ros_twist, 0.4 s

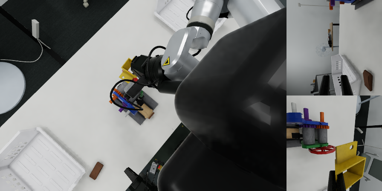R 317 -56 338, 52 16 -84, 84 6 54, 2. L 100 263 183, 98 0 -17, -17 0 -98, 20. Camera 170 86 932, 13 -14 -98, -75 -66 0

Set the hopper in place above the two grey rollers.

right_twist: {linear: {x: -0.018, y: 0.124, z: -0.236}, angular: {x: -0.18, y: 0.12, z: -0.28}}
right_gripper: {position: 0.000}
left_twist: {linear: {x: 0.000, y: 0.000, z: 0.000}, angular: {x: 0.00, y: 0.00, z: 0.00}}
left_gripper: {position: 0.020}
